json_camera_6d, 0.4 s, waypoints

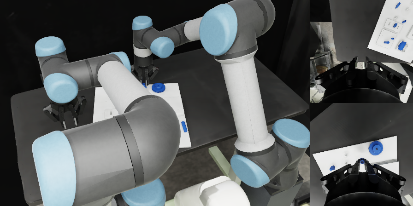R -47 -93 1418, 0 74 68, 99 8 -9, 14. L -279 61 1057, 0 73 68, 91 -28 30, 27. Camera 974, 0 -73 -68
{"right": {"position": [-0.047, -0.093, 1.418], "rotation": [0.126, -0.671, 0.730, 0.992, 0.084, -0.094], "gripper": 0.014}, "left": {"position": [-0.279, 0.061, 1.057], "rotation": [-0.409, -0.618, 0.672, 0.913, -0.279, 0.298], "gripper": 0.027}}

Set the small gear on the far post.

{"right": {"position": [-0.081, -0.097, 1.428], "rotation": [0.127, -0.673, 0.729, 0.992, 0.085, -0.094], "gripper": 0.000}, "left": {"position": [-0.280, 0.061, 1.057], "rotation": [-0.411, -0.619, 0.669, 0.912, -0.280, 0.301], "gripper": 0.027}}
